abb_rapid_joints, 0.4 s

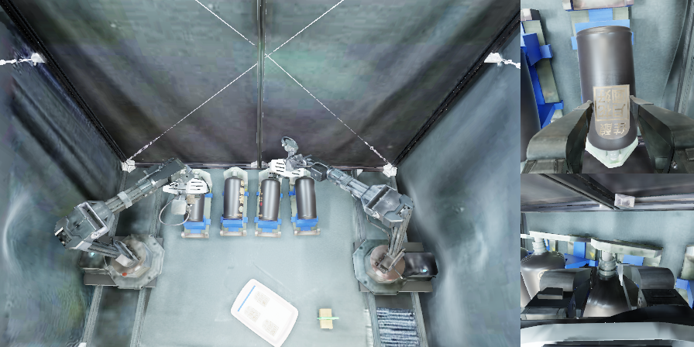R joints -46 18 5 24 38 29, 332 -52 126, 18 52 -83, 9 -85 -52, 23. L joints 47 -7 22 -2 79 137, 210 258 169, -9 3 -100, 1 100 3, 35. Camera -227 -1 1260, 45 0 -89, 2 -100 1
T_ROB_R: MoveAbsJ [-45.8,17.5,5.0,23.5,38.5,28.7], vmax, fine, tool0;
T_ROB_R: g_MoveTo 23.4;
T_ROB_L: MoveAbsJ [47.4,-6.6,22.2,-2.5,78.7,136.9], vmax, fine, tool0;
T_ROB_L: g_MoveTo 35.2;

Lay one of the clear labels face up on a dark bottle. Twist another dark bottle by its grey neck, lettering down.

T_ROB_R: MoveAbsJ [-40.3,23.6,-9.6,1.3,56.2,50.7], vmax, fine, tool0;
T_ROB_R: g_MoveTo 11.6;
T_ROB_L: MoveAbsJ [47.8,-6.1,23.9,-2.5,76.6,137.3], vmax, fine, tool0;
T_ROB_L: g_MoveTo 31.1;
